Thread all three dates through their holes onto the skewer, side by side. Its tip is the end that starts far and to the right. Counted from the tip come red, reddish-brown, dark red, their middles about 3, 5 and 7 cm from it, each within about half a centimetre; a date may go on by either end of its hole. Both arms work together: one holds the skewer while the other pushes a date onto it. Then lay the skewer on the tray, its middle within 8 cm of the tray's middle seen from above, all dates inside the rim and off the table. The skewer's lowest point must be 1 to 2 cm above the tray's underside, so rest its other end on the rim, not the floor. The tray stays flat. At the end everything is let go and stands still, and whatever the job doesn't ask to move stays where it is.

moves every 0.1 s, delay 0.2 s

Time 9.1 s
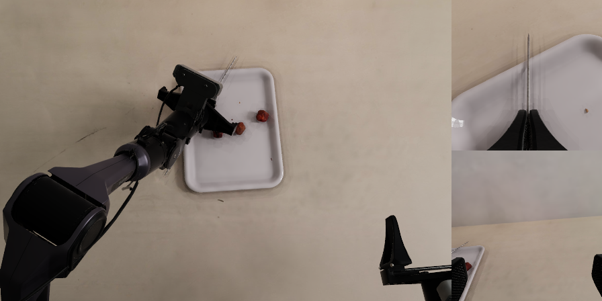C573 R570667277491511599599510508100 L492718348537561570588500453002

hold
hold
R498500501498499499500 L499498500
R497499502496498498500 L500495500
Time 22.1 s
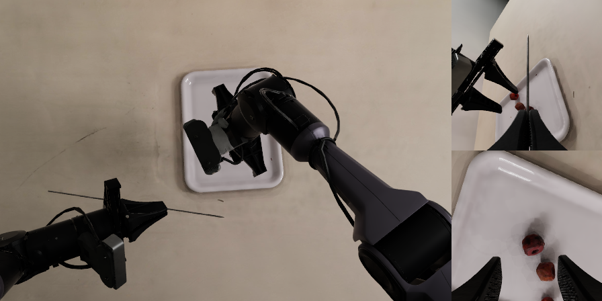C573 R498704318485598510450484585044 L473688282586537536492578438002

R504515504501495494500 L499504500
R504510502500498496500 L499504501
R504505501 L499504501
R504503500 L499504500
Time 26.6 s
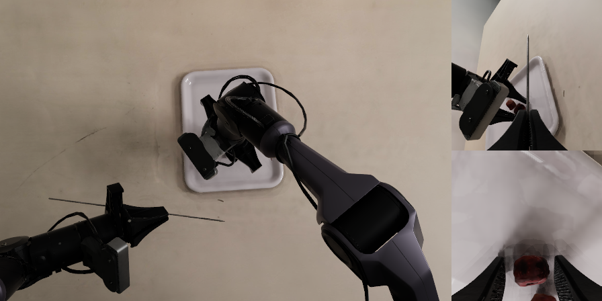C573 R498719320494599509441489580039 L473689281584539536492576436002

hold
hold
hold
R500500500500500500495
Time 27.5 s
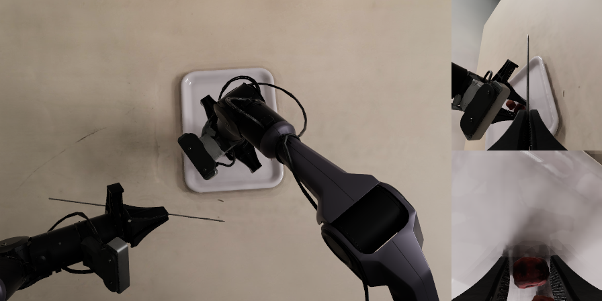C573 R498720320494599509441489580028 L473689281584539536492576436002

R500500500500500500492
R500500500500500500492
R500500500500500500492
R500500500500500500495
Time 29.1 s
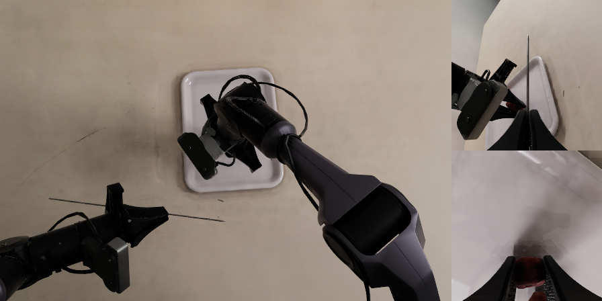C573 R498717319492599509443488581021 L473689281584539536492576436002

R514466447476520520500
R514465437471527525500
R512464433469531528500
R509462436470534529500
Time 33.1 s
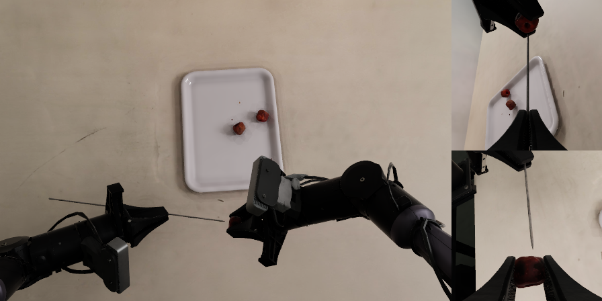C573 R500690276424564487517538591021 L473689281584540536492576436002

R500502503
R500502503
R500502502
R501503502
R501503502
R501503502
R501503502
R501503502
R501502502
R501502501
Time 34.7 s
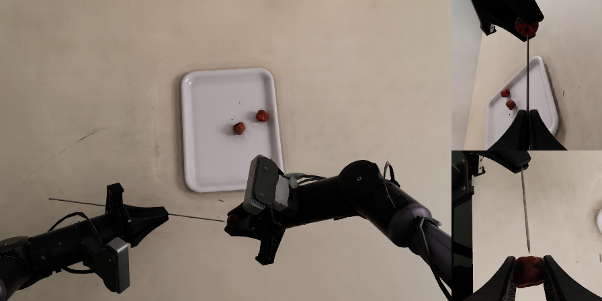C573 R499690276424564488517538591021 L473689281584540536492576436002

R488500502
R485499502
R484498502
R483498502
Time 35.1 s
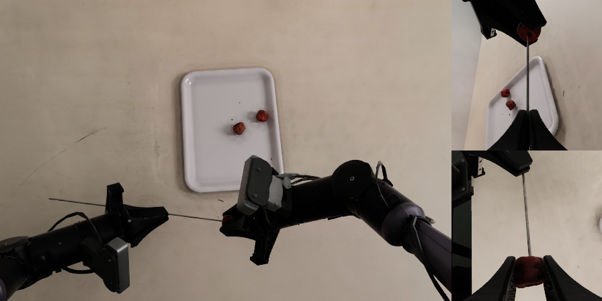C573 R496691276425565488517537591021 L473689281584540536492576436002

R484498502
R485499502
R488499502
R491499501
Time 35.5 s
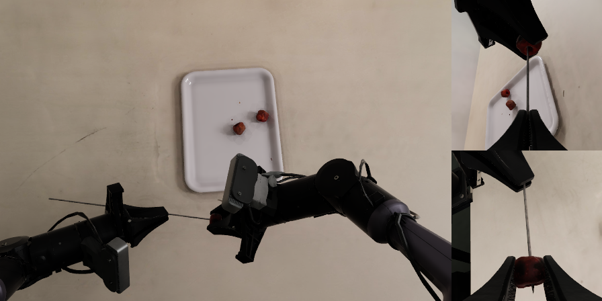C573 R491691277425565488517537591021 L473689281584540536492576436002

R495498501
R498498501
R499498501
hold
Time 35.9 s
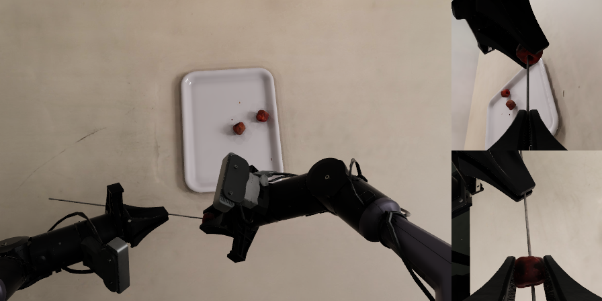C573 R489691277425565488517537591021 L473689281584540536492576436002

hold
hold
R500499500500500500540
R501500500500500500540
R502500500500500500529
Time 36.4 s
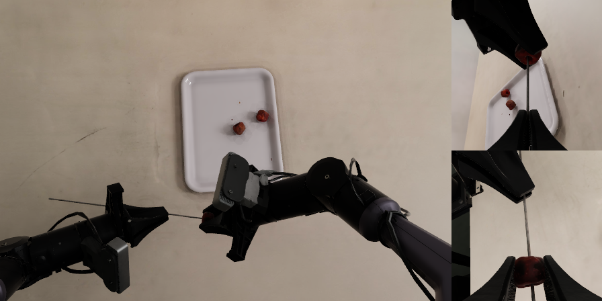C573 R489691277425564488518538591033 L473689281584540536492576436002

R503500500500500500510
R508497499
R514495499
R523493500500499499500
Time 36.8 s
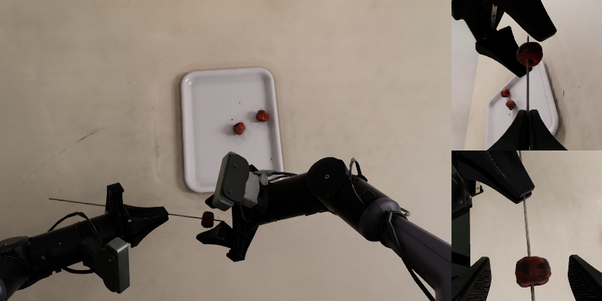C573 R489691278424564488518538591062 L473689281584540536492576436002

R530492499500499497500
R535499502502501491500
R537507505503504485500
R536518518506510477500
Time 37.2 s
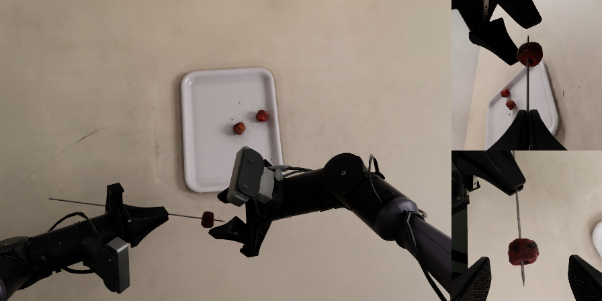C573 R497688280426567491520535591062 L473689281584540536492576436002

R536527530510516472500
R530526547517522473495
R524521559524525476495
R516515564527525485492
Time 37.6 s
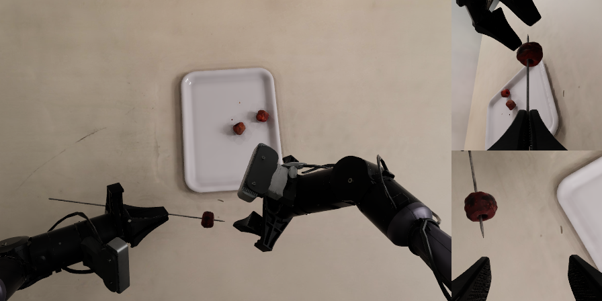C573 R508696286447585504540520589060 L473689281584540536492576436002

R511512565527523492494
R504510561524519502493
R500509556521516509495
R494510546515510515494
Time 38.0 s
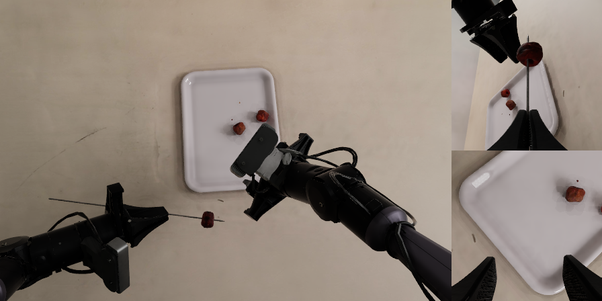C573 R512701307465585541564489576051 L473689281584540536492576436002

R493509539510507516500
R493507525505503514500
R491510518501500513500
R488513515499498513500
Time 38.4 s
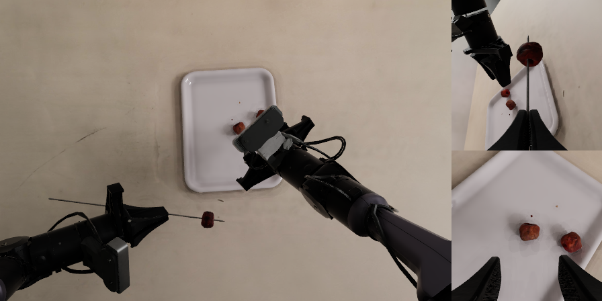C573 R511705320460573556573489567045 L473689281584540536492576436002

R488513514499498511500
R489510512500498508500
R492506509501499504500
R495503507
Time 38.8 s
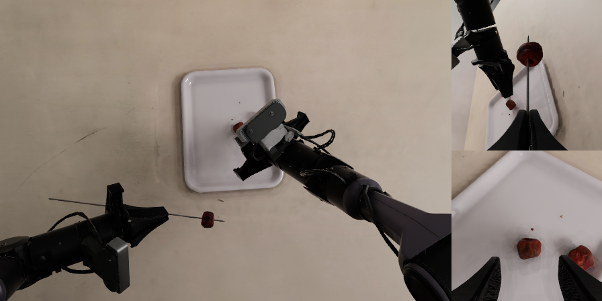C573 R507710324452569554574499567045 L473689281584540536492576436002

R497500505
R498498503
R498497502
R498497501
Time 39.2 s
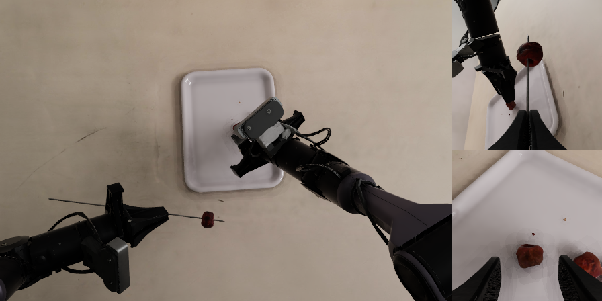C573 R507712325451569554574500567045 L473689281584540536492576436002

R498497501
R498497501
R498497501
R498497501
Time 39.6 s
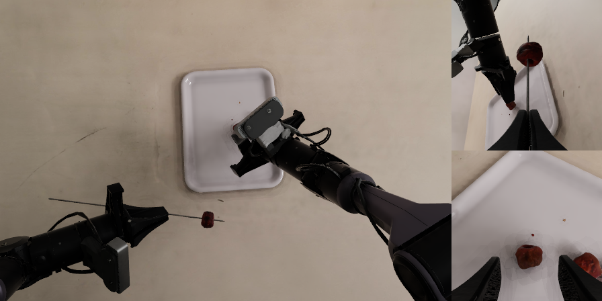C573 R507712325451568554574500567045 L473689281584540536492576436002

R498497501
R498497501
R499498501
hold
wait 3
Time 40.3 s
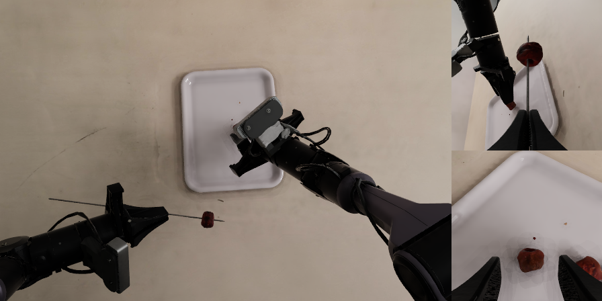C573 R506711326450568554574500567045 L473689281584540536492576436002

R500501501
R498503502
R496506504
R495509506
R494511507500500501495
R493512508500500501495
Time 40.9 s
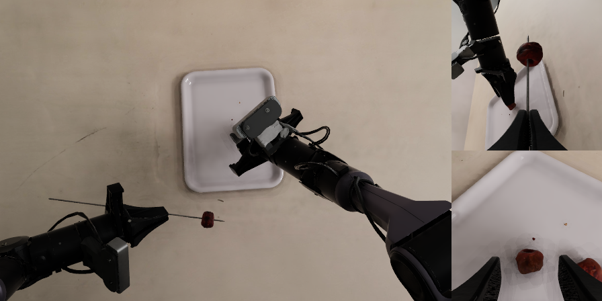C573 R506713327450568554573500568045 L473689281584540536492576436002

R493511507500500501493
R494509506501500501495
R495505504
R496503502
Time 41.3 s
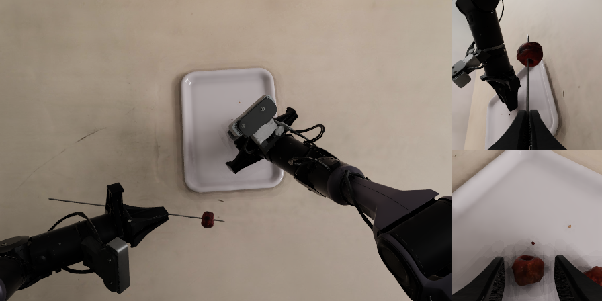C573 R504717329450568554573500568037 L473689281584540536492576436002

R496501501
R497500500
R497499500
R498499500
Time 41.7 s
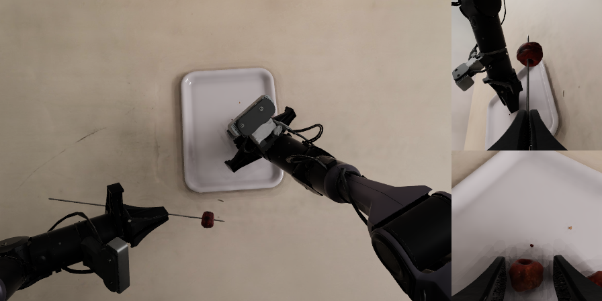C573 R504718330450567555573500568037 L473689281584540536492576436002

R498499500
R498500499
R497499499
R497499499
R498500499
R498500499
R498500499
R498500499
R498500499
R497500499499500500495
R497500499499500500495
R498500499499500500492
R499501498499500500492
R499501498499500500492
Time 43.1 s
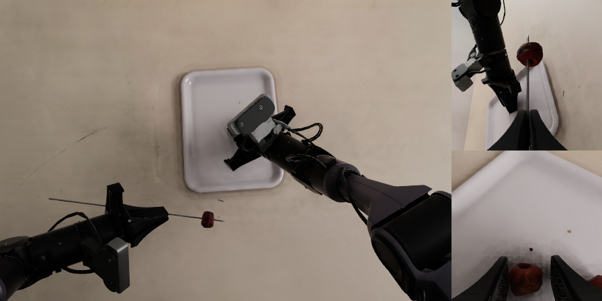C573 R503718330449566555573499568030 L473689281584540536492576436002

R499501497499500500492
R499501497499500500492
R499501497499500500495
R499501497499500500495
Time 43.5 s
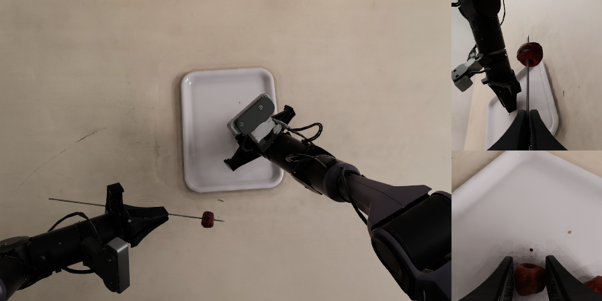C573 R503718330449566555573499568024 L473689281584540536492576436002

R499501497499500500506
R499501498
R500501498
hold
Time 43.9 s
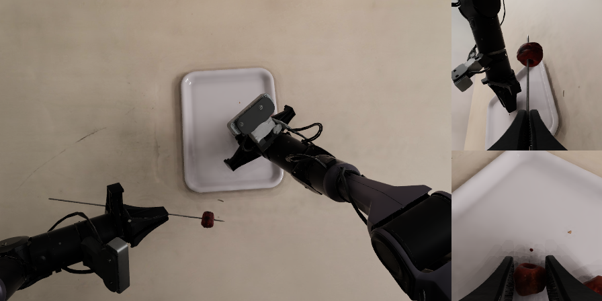C573 R503718330449566555573500568024 L473689281584540536492576436002

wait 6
R501499498
R502496498
R504490495
R506484492501500499500
R507474485503498495500
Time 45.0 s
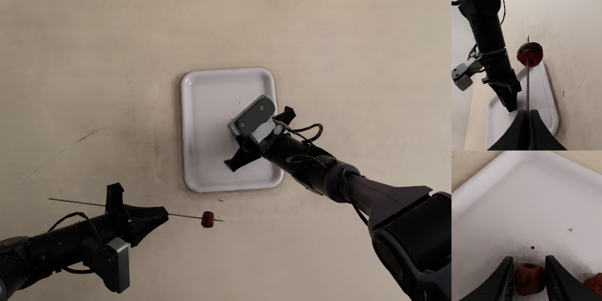C573 R504717329449567554573500568024 L473689281584540536492576436002

R508467478504497492500
R508462468506493487500
R508459460507491483500
R508462447505487479500
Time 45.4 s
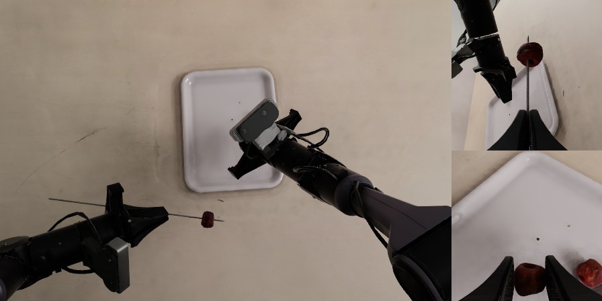C573 R506707322452569555570493571024 L473689281584540536492576436002

R507466439502484477500
R507476431497479477500
R506484426492475478500
R502491429489474482500
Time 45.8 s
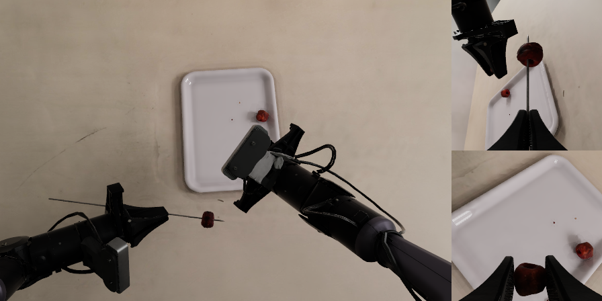C573 R507694304460577550553474581024 L473689281584540536492576436002

R498494434488475485500
R492495451489480490500
R488494464491484494500
R486494480495490498500
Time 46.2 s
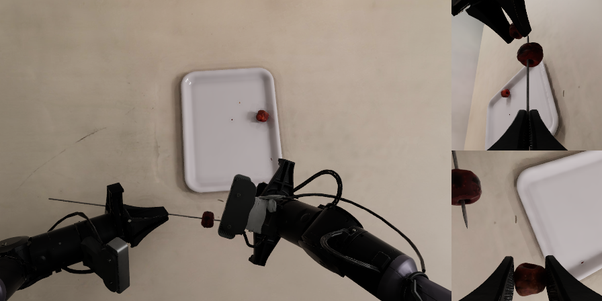C573 R507693282465589528523479595024 L473689281584540536492576436002

R486495491497495499500
R488497497
R491499500
R494500501
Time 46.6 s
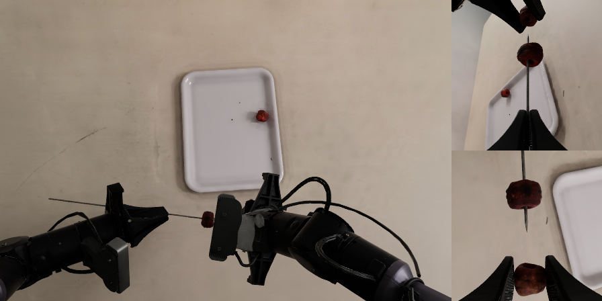C573 R503691277465591522515482597024 L473689281584540536492576436002

R496499501
R497499501
R497499501
R498499501
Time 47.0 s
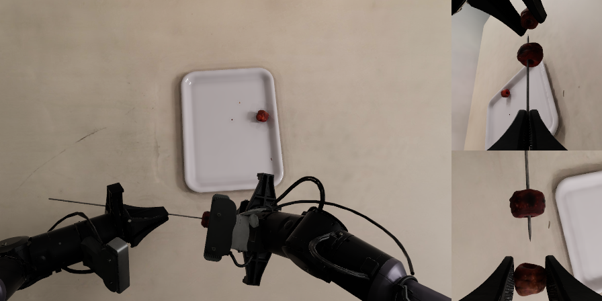C573 R502691277465591521515483597024 L473689281584540536492576436002

R498499501
R498499501
R497499501
R497499501
R498499501
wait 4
R498500500
R498500500
R495501500
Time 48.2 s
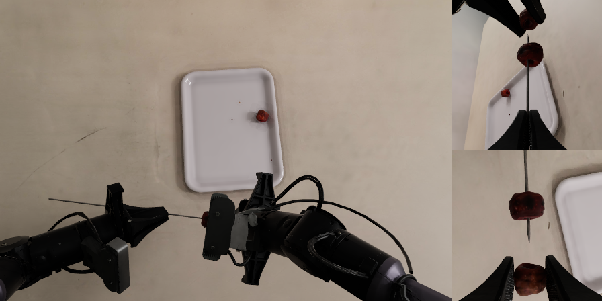C573 R502691277465591521515483597024 L473689281584540536492576436002

R492501501
R492501501
R493500501
R496500501
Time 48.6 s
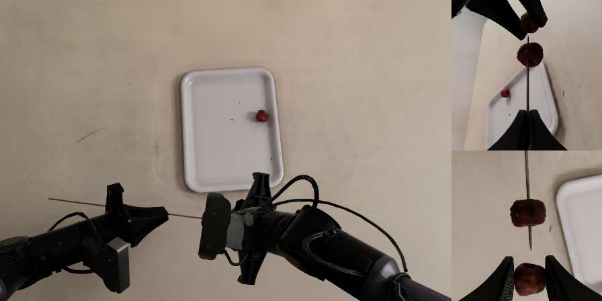C573 R500691277465591521515484598024 L473689281584540536492576436002

R498500501
hold
hold
hold
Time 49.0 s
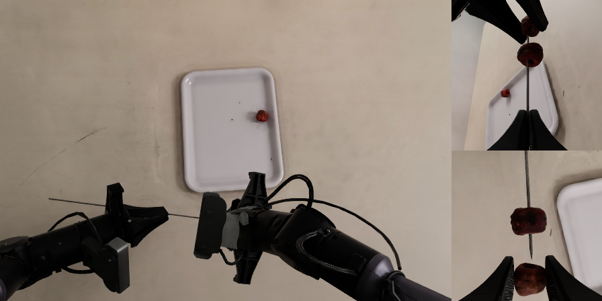C573 R499692277465591521515484598024 L473689281584540536492576436002

R499499501
R498499500
R495499500
R492499501
R488499502
R486499502
R485499501
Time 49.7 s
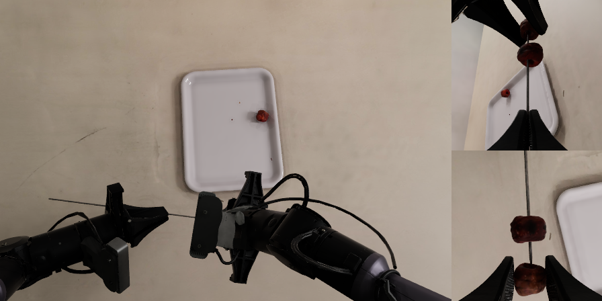C573 R497691278465591521515483597024 L473689281584540536492576436002

R485500501
R486500501
R486500501
R490500501
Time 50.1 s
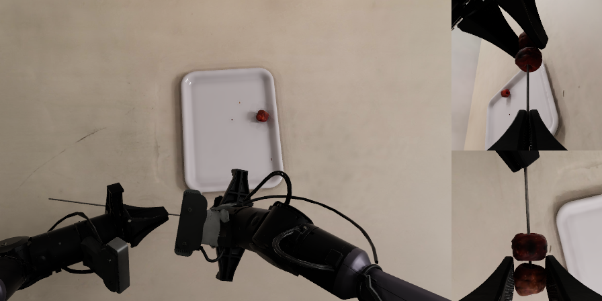C573 R491691278465591521515483597024 L473689281584540536492576436002

R493500500
R497500500
hold
hold
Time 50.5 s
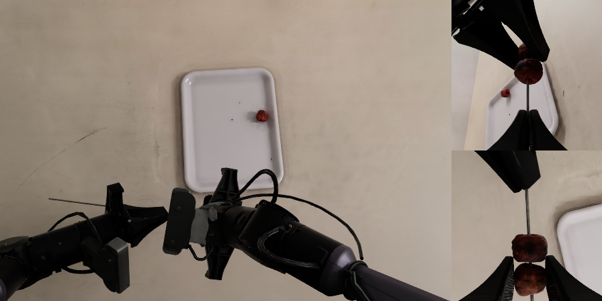C573 R488691278465591521515483597024 L473689281584540536492576436002

hold
hold
R500500500500500500538
R500500500500500500538
R501499500500500500526
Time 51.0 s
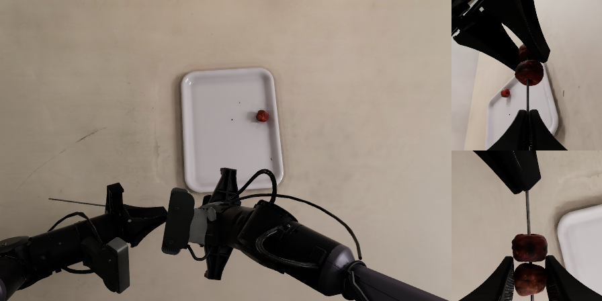C573 R488691278465591521515483597036 L473689281584540536492576436002

R502498499500500500507
R506495498
R511492498
R520486498500502500500
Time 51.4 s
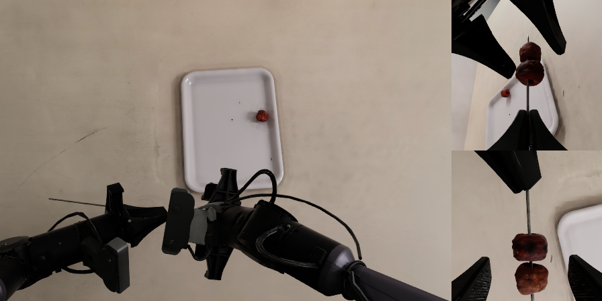C573 R489691278466592521515484598061 L473689281584540536492576436002

R527484499499504500500
R536484507497513500500
R542486515495521500500
R546490527492534501495
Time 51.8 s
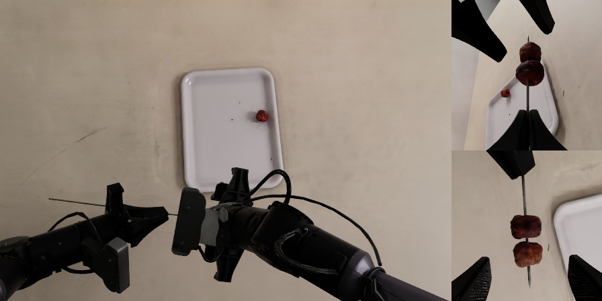C573 R495686278466591522519484597061 L473689281584540536492576436002

R548495536491543501495
R546501546490552501493
R542503553490557501500
R532510558491560501494
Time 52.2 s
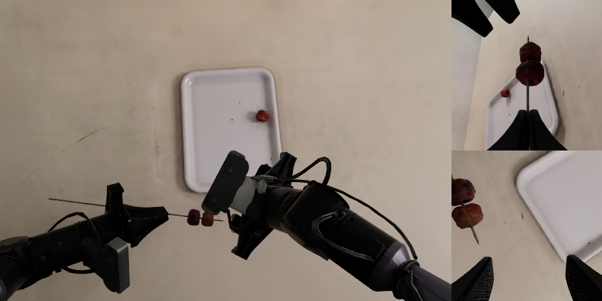C573 R509684289476594526559492581056 L473689281584540536492576436002

R526516559492560501495
R516524560495560501493
R508528561497559501495
R499534558500554502494
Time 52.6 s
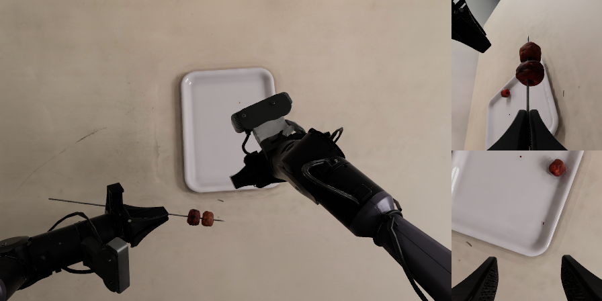C573 R517688308495596528596497527048 L473689281584540536492576436002

R494537553502549502500
R493538542504539501500
R494536534504531501500
R497529522503519500500
